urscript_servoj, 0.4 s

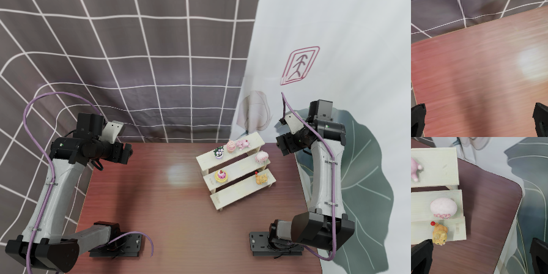R joints -14 79 87 -73 -11 -34, 304 -347 289, 45 9 -89, 37 -92 9, 81. L joints -6 69 79 -71 2 9, 272 272 288, 48 -10 -87, -26 -97 -3, 90. Camera -122 -48 994, 53 1 -85, 0 -100 -1
servoj([-0.2360, 1.3817, 1.5174, -1.2742, -0.1926, -0.5897]) # right
rq_move(24) # right
servoj([-0.1121, 1.2070, 1.3757, -1.2354, 0.0419, 0.1493]) # left
rq_move(0) # left

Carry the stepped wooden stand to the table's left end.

servoj([-0.2385, 1.4961, 1.5219, -1.2177, -0.2885, -0.9975]) # right
servoj([-0.3699, 1.2121, 1.2753, -1.1192, -0.0211, 0.0846]) # left
